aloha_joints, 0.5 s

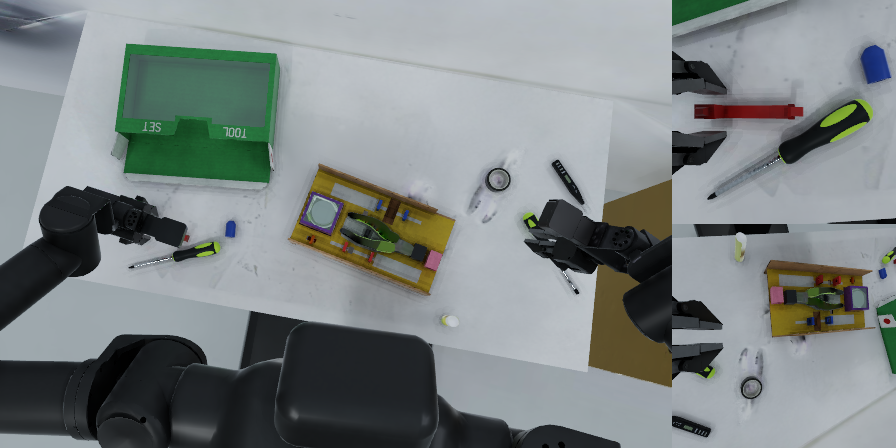R joints -76 -95 88 -134 -38 38 44, 320 -300 207, 12 41 -91, 96 -26 1, 14. L joints 55 79 15 -113 -18 14 -52, 236 452 25, 0 0 -100, -99 14 0, 40. Camera 153 29 1191, 13 3 -99, 17 -98 0
[0.953, 1.375, 0.265, -1.975, -0.306, 0.236, -0.906, 0.37, -1.320, -1.662, 1.543, -2.334, -0.670, 0.663, 0.774, 0.13]

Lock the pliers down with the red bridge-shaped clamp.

[0.952, 1.378, 0.263, -1.975, -0.302, 0.237, -0.906, 0.00, -1.358, -1.469, 1.503, -2.135, -0.822, 0.584, 1.046, 0.35]
